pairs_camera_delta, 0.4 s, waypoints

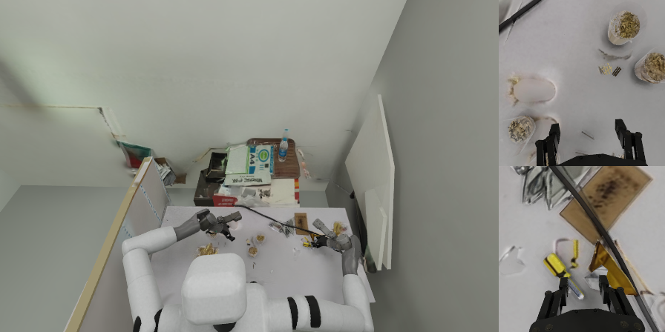R 386 436 1300, -30 25 92, 76 -52 39, 40. L -107 384 1279, 38 45 81, 46 67 -59, 71. Camera 1325, -1 -66 -75

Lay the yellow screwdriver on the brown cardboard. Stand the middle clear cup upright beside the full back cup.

R: position x=-21 y=+8 z=-13 rotation rx=-5.5 ry=-15.1 rz=-22.7 grip=-1 | L: position x=-90 y=-50 z=+63 rotation rx=+0.0 ry=-3.4 rz=-4.0 grip=+1
